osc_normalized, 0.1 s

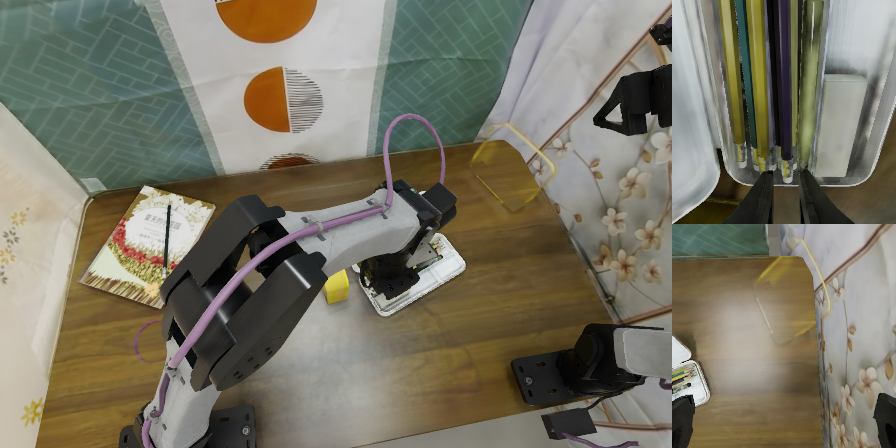R 283 -360 323, 48 -2 -87, -2 -100 1, 90. L 200 -25 40, -3 4 -100, -92 -38 1, 13. Camera 3 86 665, 47 -7 -88, -16 -99 0

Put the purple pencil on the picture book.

[0.000, 0.000, 0.000, 0.000, 0.000, 0.000, -1.00, -0.004, -0.003, -0.012, 0.000, 0.000, 0.000, 0.72]
